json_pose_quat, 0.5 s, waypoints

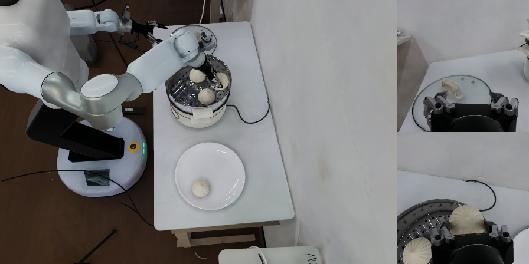R 660 -89 262, 49 12 -86, 23 -97 -1, 71. L 440 340 121, 93 -3 -38, -9 -98 -15, 90. Camera 514 -785 1184, 4 45 -89, 100 -9 0
{"right": {"position": [0.660, -0.089, 0.262], "rotation": [0.033, -0.959, -0.108, -0.258], "gripper": 0.071}, "left": {"position": [0.440, 0.340, 0.121], "rotation": [0.035, -0.826, 0.080, -0.557], "gripper": 0.090}}

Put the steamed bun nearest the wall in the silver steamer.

{"right": {"position": [0.658, -0.014, 0.187], "rotation": [0.033, -0.959, -0.120, -0.254], "gripper": 0.040}}
